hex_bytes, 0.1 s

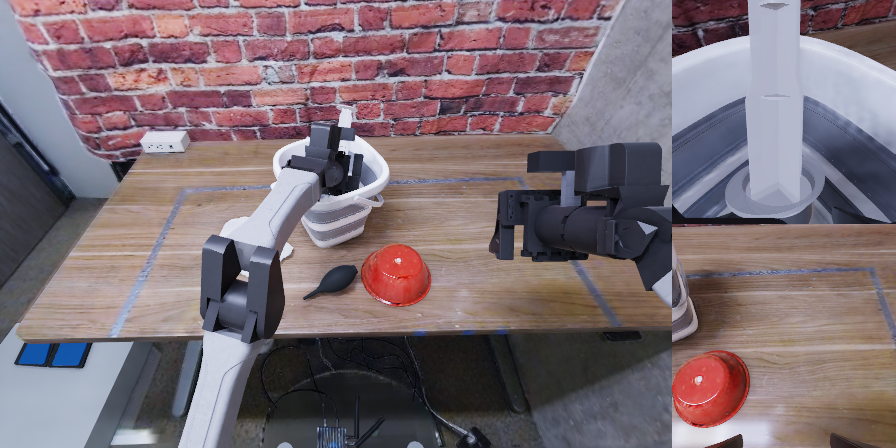R 294 418 329, -2 69 73, 100 2 1, 74. L -1 527 609, 24 59 77, 96 -4 -28, 73. Camera 631, -1 73 68, 100 1 0

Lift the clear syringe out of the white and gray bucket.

8008008008008008000007F38047FF800800800021
